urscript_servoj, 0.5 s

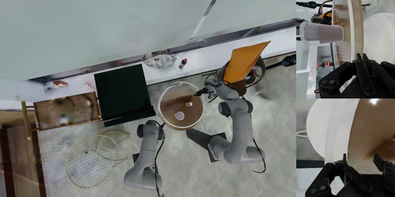R joints -9 83 -9 -81 62 131 -91, 507 -406 490, -7 57 -82, -39 74 55, 64. L joints -23 100 0 -110 -142 81 106, 243 57 474, 45 -85 -27, -15 23 -96, 9. Camera 441 215 2034, 9 -2 -100, -23 -97 0
servoj([-0.1577, 1.4448, -0.1504, -1.4184, 1.0797, 2.2929, -1.5953]) # right
rq_move(68) # right
servoj([-0.4019, 1.7498, -0.0020, -1.9209, -2.4767, 1.4188, 1.8529]) # left
rq_move(228) # left

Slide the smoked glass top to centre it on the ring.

servoj([-0.1534, 1.4983, -0.1304, -1.3669, 1.0841, 2.3169, -1.5864]) # right
rq_move(69) # right
rq_move(254) # left
